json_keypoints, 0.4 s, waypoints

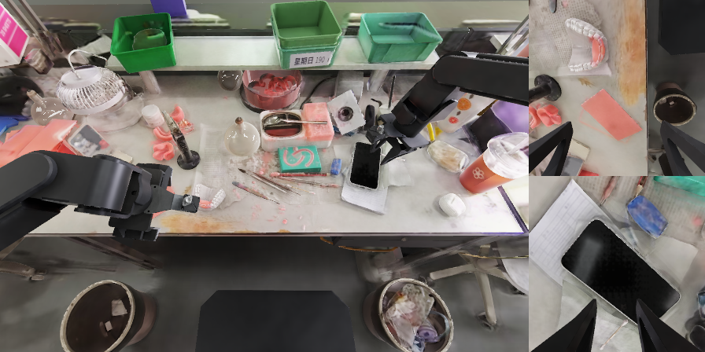R 560 -253 55, -11 23 -97, 92 40 -1, 39. L 403 239 107, 25 0 -97, -96 12 -25, 85. Base. Camera 218 25 538, 51 2 -86, 1 -100 -2
{"right": {"points": [573.0, -281.2, 171.0, 533.1, -264.9, 55.2, 586.9, -241.7, 54.8]}, "left": {"points": [372.6, 240.0, 223.2, 352.4, 245.9, 94.0, 453.1, 233.0, 120.2]}, "base": [0.0, 0.0, 0.000]}

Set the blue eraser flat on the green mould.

{"right": {"points": [572.2, -214.6, 172.4, 528.6, -218.1, 56.8, 566.3, -172.1, 56.5]}, "left": {"points": [372.6, 240.0, 223.2, 351.9, 246.0, 93.8, 453.5, 233.0, 120.2]}}
